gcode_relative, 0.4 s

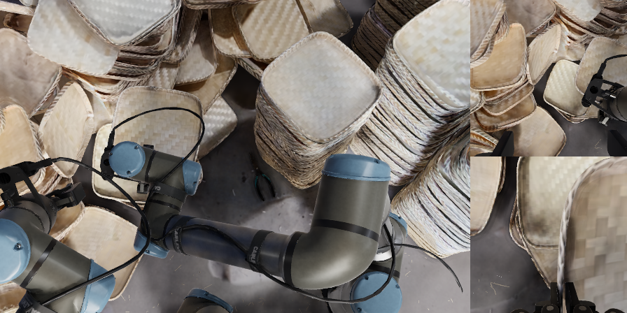R 506 167 312, 19 -2 -98, 88 -43 18, 9. L 407 330 676, 48 2 -88, 2 -100 -1, 87. Camera 116 53 1541, 27 -10 -96, -33 -94 0

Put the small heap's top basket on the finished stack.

T1 G91 G1 X0.6 Y-58.6 Z70.7 A-1.9 B1.1 C1.7 S0.2
